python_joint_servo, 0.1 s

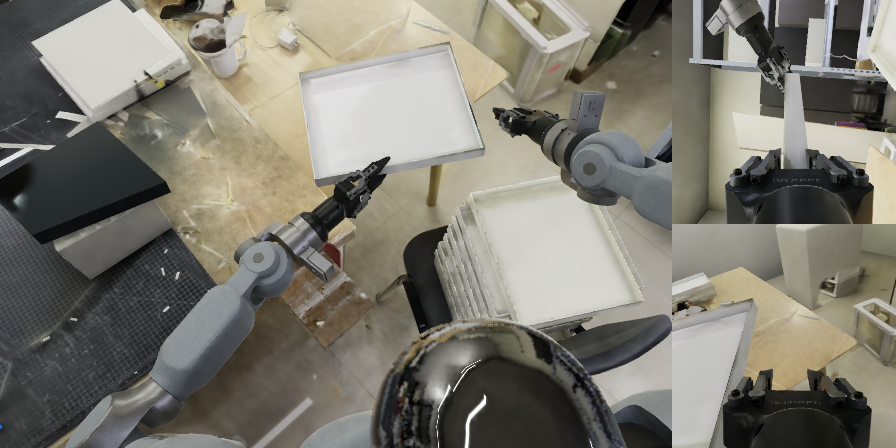R joints -126 -29 73 104 123 -5 22, 655 -288 285, 82 17 -54, 8 -98 -19, 42. L joints 51 -54 9 -101 46 -11 -1, 558 -47 263, 62 -78 10, -1 -13 -99, 28. Camera -25 89 1115, 48 -3 -88, -7 -100 0
right.servo_j([-2.197, -0.513, 1.279, 1.819, 2.155, -0.088, 0.390])
right.gripper.move(0.042)
left.servo_j([0.882, -0.949, 0.150, -1.766, 0.804, -0.190, -0.023])
left.gripper.move(0.028)

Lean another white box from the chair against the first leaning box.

right.servo_j([-2.193, -0.439, 1.254, 1.865, 2.110, -0.068, 0.365])
right.gripper.move(0.043)
left.servo_j([0.915, -0.960, 0.130, -1.737, 0.763, -0.219, -0.089])
left.gripper.move(0.000)
